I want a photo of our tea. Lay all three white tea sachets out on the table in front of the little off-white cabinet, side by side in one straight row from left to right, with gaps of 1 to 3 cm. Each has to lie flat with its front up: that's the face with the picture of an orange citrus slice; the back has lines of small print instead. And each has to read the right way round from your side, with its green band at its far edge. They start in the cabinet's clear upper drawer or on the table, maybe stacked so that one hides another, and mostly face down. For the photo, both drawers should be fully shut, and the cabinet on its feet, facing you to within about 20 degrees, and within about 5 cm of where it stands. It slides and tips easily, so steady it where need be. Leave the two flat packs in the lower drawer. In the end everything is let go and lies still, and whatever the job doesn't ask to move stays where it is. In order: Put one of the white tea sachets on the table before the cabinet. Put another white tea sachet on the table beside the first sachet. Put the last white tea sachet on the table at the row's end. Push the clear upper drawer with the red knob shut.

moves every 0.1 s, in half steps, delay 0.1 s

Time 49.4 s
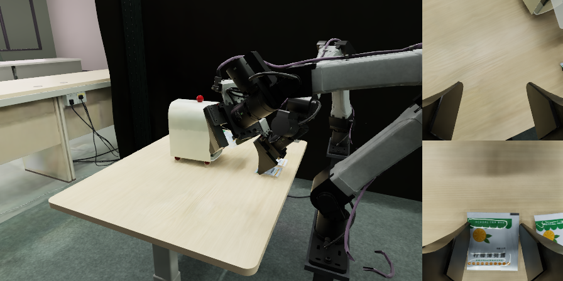C520 R542602463437571532545499589065 L510566419449558563577498564086

R502498499499500498511
R500494496
R500482496
R500472496
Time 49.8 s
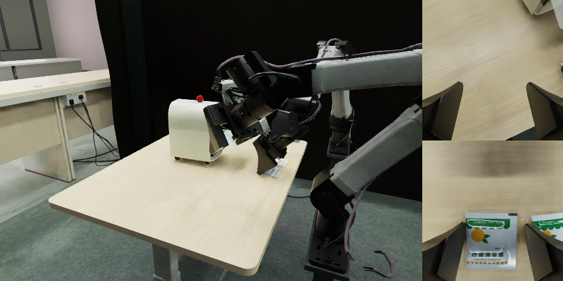C520 R542602464437570533545498589077 L510566419449558563577498564086

R499436494
R498402490493500499500
R492354486490498502500
R491318484485498505500
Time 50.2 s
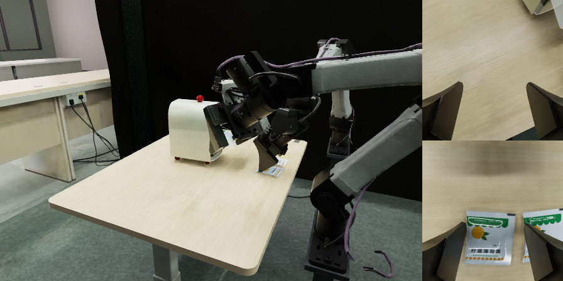C520 R543598465440572537545492589077 L510566419449558563577498564086

R493294490485498505500
R498288496486498502500
R485322520488498499500
R470358542489496496500
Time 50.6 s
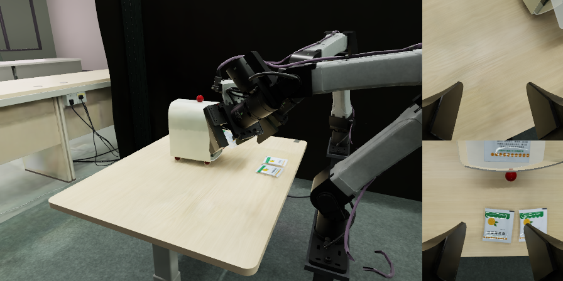C520 R539570460437571532544498590077 L510566419449558563577498564086

R432416574490494493506
R398452589489492494506
R389486576488490497507
R392504548486486502500
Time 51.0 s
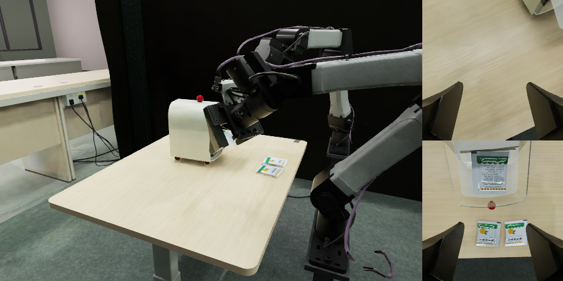C520 R530558474441574533545496589083 L510566419449558563577498564086

R417512506484484507500
R439508481482484513500
R457494471483488516500
R465490476485492515500
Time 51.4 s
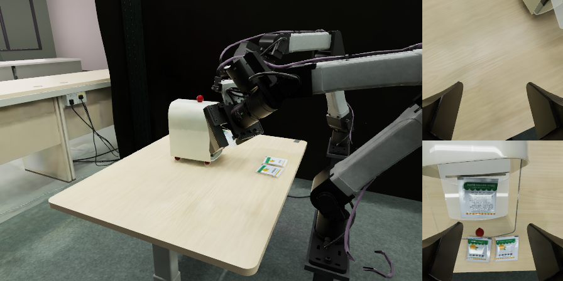C520 R521563481444577531541494591086 L510566419449558563577498564086

R468480477485496515500
R469478479485496515500
R471478480485498515500
R471478480485498515500
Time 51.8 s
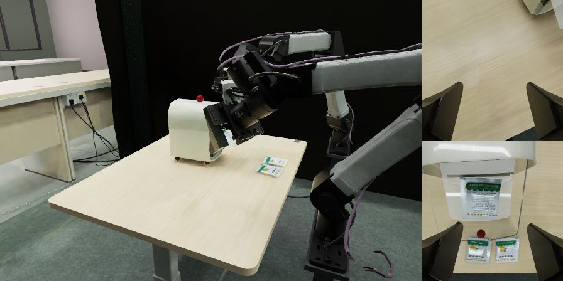C520 R521563481443577529540495592086 L510566419449558563577498564086

R475480483487498515500
R480482485488498512500
R487484490491500510500
R493486499496500506500
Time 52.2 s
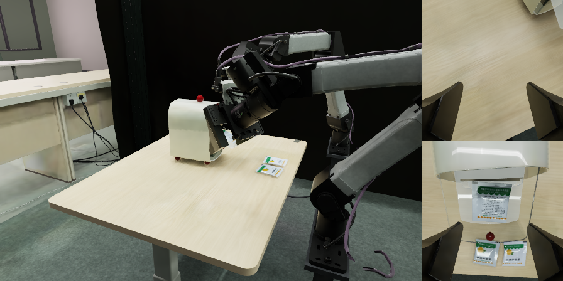C520 R518563478439576524538501592086 L510566419449558563577498564086

R499488503
R502488504
R502488505
R502488505
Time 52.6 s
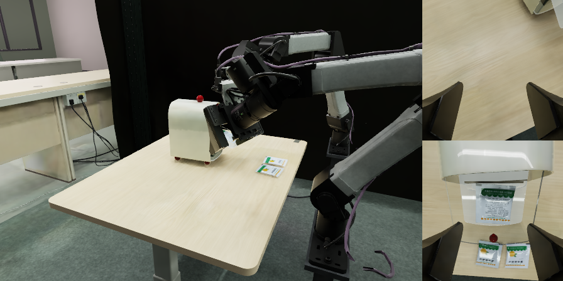C520 R517562477438575523538502592086 L510566419449559563577498564086

R502490505
R502492504
R502496504
hold
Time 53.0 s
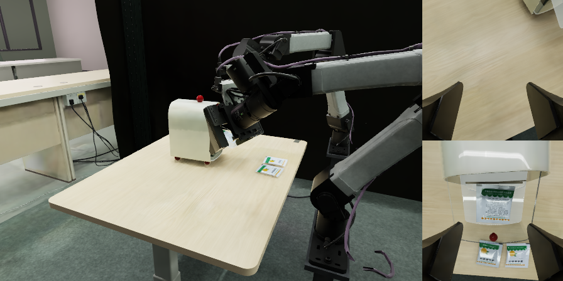C520 R517561477438575523538503592086 L510566419449559563577498564086

hold
hold
R492518501500500500485
R480532500500502500485
R477546502500502500491
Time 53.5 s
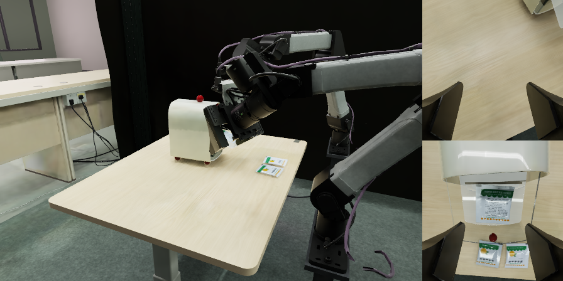C520 R517562478438575523538503592076 L510566419449559563577498564086

R475550498
R479554496
R480552494
R479548492
